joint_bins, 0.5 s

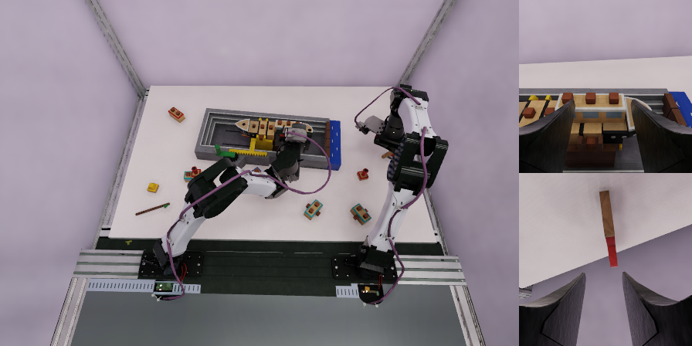R joints -14 127 111 -74 11 -73, 393 -471 84, -3 -19 -98, 86 -50 7, 39. L joints -56 129 76 68 -49 10, 430 -85 165, 98 -9 17, -9 -100 0, 60. Camera -168 6 935, 48 2 -88, 2 -100 -2

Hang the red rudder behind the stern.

127 141 141 124 137 117 114 128 128 128 128 128 128 177
